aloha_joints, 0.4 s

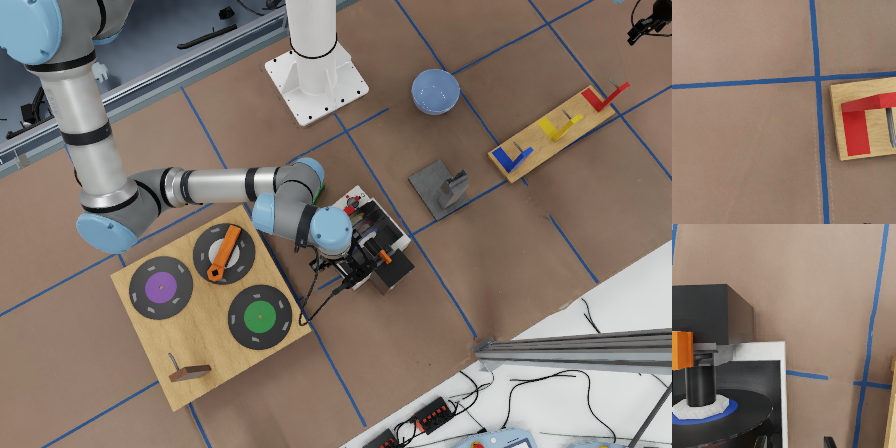R joints 58 -51 100 -110 127 35, 587 -265 248, 0 -2 -100, 13 -99 2, 43. L joints -90 -86 -94 -93 -135 2, 465 844 201, 2 4 -100, -7 -100 -4, 87. Camera 787 -377 1445, -22 13 -97, 50 86 0
[-1.574, -1.493, -1.637, -1.629, -2.351, 0.031, 0.99, 1.019, -0.887, 1.749, -1.926, 2.209, 0.607, 0.49]

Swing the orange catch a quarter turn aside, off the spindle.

[-1.574, -1.493, -1.637, -1.629, -2.351, 0.031, 1.00, 0.954, -0.638, 1.520, -1.895, 2.193, 0.653, 0.30]
